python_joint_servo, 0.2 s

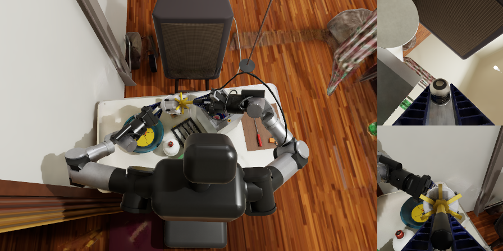R joints -42 -53 21 -112 -105 51 -129, 399 10 415, 19 94 -27, 98 -20 -1, 23. L joints -25 82 -62 -111 81 -28 -24, 439 196 269, 80 -56 -23, 51 43 74, 30. Camera -45 28 1403, 31 1 -95, 2 -100 -1
right.servo_j([-0.732, -0.922, 0.366, -1.957, -1.836, 0.894, -2.250])
right.gripper.move(0.023)
left.servo_j([-0.442, 1.423, -1.076, -1.944, 1.405, -0.492, -0.424])
left.gripper.move(0.030)

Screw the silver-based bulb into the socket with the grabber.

right.servo_j([-0.730, -0.922, 0.367, -1.957, -1.837, 0.895, -2.251])
right.gripper.move(0.000)
left.servo_j([-0.441, 1.421, -1.074, -1.943, 1.405, -0.492, -0.424])
left.gripper.move(0.055)
